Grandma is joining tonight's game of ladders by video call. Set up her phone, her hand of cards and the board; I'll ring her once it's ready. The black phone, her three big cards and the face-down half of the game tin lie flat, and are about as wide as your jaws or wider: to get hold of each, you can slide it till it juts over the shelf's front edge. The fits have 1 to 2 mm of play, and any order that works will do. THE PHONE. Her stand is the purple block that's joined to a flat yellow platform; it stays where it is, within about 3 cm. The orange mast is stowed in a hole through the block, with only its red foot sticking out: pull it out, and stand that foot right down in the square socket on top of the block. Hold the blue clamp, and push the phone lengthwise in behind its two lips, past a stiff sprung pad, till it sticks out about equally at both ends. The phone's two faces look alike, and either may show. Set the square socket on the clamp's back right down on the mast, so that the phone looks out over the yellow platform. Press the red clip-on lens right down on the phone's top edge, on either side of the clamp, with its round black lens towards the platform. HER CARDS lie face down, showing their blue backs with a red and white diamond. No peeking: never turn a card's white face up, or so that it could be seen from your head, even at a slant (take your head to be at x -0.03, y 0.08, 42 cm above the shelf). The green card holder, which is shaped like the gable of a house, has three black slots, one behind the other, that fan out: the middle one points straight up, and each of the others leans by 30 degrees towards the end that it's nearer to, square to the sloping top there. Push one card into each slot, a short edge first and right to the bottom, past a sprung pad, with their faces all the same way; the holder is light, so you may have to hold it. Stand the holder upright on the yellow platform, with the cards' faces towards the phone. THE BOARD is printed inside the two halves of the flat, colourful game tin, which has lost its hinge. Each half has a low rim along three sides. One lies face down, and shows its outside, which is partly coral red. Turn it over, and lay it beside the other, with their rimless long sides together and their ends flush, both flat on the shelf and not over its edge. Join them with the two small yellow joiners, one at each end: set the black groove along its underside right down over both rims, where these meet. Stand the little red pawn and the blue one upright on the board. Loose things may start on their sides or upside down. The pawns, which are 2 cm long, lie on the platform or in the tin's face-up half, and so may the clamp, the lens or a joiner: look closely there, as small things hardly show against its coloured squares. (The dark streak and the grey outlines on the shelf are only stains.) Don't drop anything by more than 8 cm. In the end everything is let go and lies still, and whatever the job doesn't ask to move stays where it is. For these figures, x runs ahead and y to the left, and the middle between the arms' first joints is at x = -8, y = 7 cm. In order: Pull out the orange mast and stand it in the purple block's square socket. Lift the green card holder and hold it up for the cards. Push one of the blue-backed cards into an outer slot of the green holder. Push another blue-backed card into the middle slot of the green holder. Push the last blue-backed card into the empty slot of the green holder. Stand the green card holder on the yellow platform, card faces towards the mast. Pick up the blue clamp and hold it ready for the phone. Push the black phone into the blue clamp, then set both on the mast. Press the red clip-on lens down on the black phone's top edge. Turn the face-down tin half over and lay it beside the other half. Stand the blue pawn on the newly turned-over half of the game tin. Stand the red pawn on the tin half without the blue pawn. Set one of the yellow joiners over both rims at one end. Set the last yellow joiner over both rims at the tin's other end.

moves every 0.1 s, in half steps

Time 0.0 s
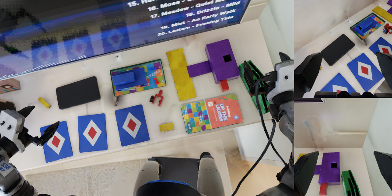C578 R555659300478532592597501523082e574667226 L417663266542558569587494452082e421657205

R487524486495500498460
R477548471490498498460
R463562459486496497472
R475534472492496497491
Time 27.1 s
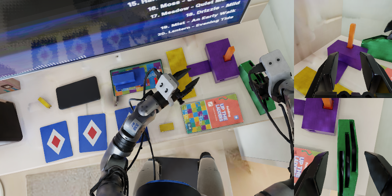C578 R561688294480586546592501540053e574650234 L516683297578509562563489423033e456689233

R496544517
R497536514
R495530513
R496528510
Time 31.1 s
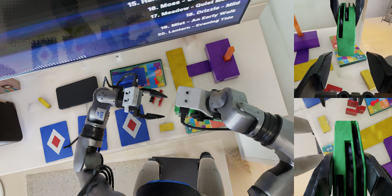C578 R512684271458591503515503599034e563642245 L495686274598515485485498401053e440679235

R484520498504490500490 L496498502e489488500
R503496512
R505494511
R507494510
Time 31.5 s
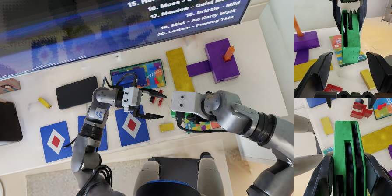C578 R511686271457590503512502599034e563644246 L495686273598515485485498401053e440678235

R507494510
R506496508
R502496506
R502496504
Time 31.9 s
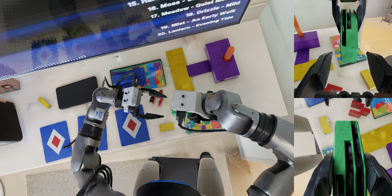C578 R511686271458591504513501599034e563644246 L495686274598515485485498401053e439677235

R501496502
hold
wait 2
L521504498
L540506496503498501500
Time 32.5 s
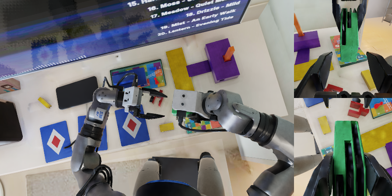C578 R511686271458591505514501599034e563644246 L497686274598515486486498401053e440678235

L553510491
L548512491
L540512492500502504500
L532512493
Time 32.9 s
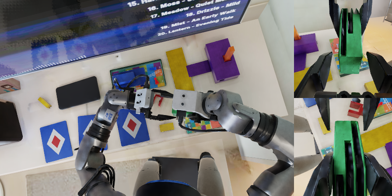C578 R511685272458591505514501599034e563644246 L504687273598515487487499401053e442679236

L528510495502500504500
L524508494
L522506495
L521506493
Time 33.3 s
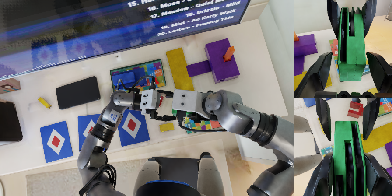C578 R511685272458591505514501599034e563644246 L508688273598516488488499401053e443680236

L515506494
L513504495
L516504496
L513504495501502502460
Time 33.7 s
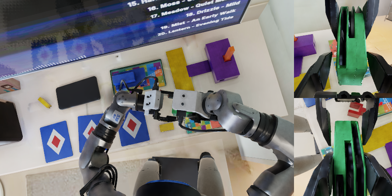C578 R511685272458591505514501599034e563644246 L509689272598516488488499401047e444681236

L509502496502502504460
L506502498502502504460
L504502498503502501466
L504502498503500501466
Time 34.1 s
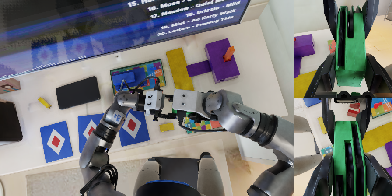C578 R512685272458591505514501599034e563643246 L510689272598517487487499401035e444681236

L504502498503500501466
hold
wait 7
R498500501500500500520
R500500500500500500520
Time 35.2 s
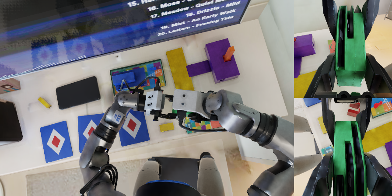C578 R512685272458591505514501599043e563643246 L510689272598518487487500401035e444681236

R500500500500500500517
hold
R506490500
R510478498
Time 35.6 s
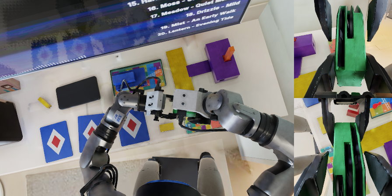C578 R512684272458591506514500599053e563642245 L510689272598518488487500401034e445681236

R523454497
R530440494
R536432493
R534432492
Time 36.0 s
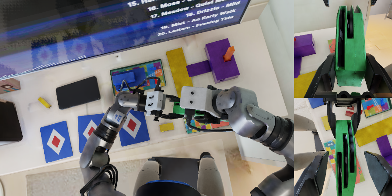C578 R516673271457590506514500599053e566636242 L510689272598518487487500401034e444681235

R525460498 L499498457491506495490
R515486500 L501496415485510491490
R507504501 L503490388483512485490
R508504503 L507480388487514484490
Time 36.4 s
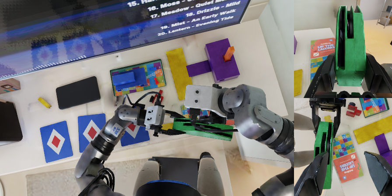C578 R518669271457590505513501599053e566633241 L510690260597513482483492402034e441683229

R507518506503496523500 L506468406496514476490
R506532508509490546500 L503460425502514469490
R497534508515482565500 L500444454514512455490
R483520507521476571500 L496434471523512447490
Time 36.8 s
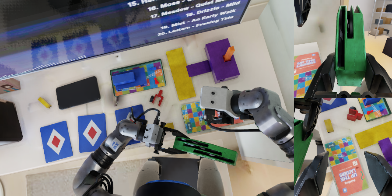C578 R520677271436577504509503600053e574642233 L511683245596493473472499404034e439686221

R487506510528482571500 L492420486521510448490
R496502510529488568500 L488418492515510453490
R504490509536498565500 L486408497499512472490e507498517
R507484506540504563500 L487396499486514487490e496484532
